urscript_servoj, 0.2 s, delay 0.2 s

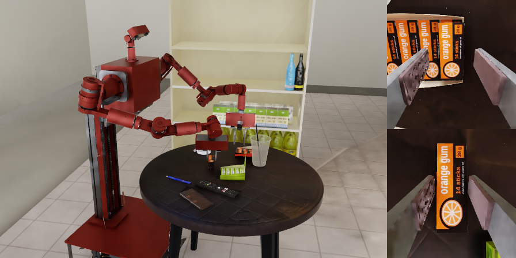R joints 163 -108 -136 -23 67 83 -74, 412 63 46, -15 47 -87, 96 29 0, 35. L joints -138 -86 134 -71 -40 99 39, 516 249 78, 2 -14 -99, -99 -15 0, 47. Camera 946 -1676 871, -32 88 -34, 94 34 0
servoj([2.8384, -1.8882, -2.3744, -0.4085, 1.1714, 1.4518, -1.3003]) # right
rq_move(160) # right
servoj([-2.4131, -1.5048, 2.3447, -1.2402, -0.7027, 1.7256, 0.6810]) # left
rq_move(127) # left

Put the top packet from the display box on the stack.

servoj([2.7996, -1.8022, -2.3691, -0.6791, 1.1311, 1.5322, -1.0440]) # right
rq_move(128) # right
servoj([-2.3733, -1.5125, 2.3563, -1.1879, -0.6721, 1.6508, 0.7010]) # left
